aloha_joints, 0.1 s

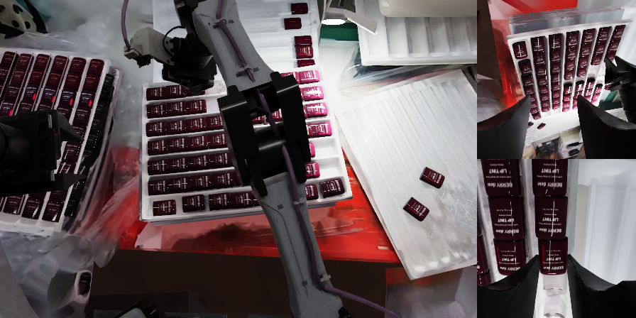R joints 21 151 140 -69 -28 -75, 482 108 123, -3 49 -87, 99 14 5, 28. L joints 34 78 80 -78 6 -64, 236 231 314, 26 5 -96, 96 12 27, 49. Camera 42 -24 800, 37 5 -93, 3 -100 -4
[0.598, 1.358, 1.399, -1.358, 0.102, -1.119, 0.56, 0.370, 2.639, 2.441, -1.203, -0.488, -1.310, 0.32]

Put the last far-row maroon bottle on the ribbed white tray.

[0.598, 1.358, 1.399, -1.358, 0.102, -1.119, 0.56, 0.355, 2.427, 2.259, -1.131, -0.487, -1.305, 0.25]
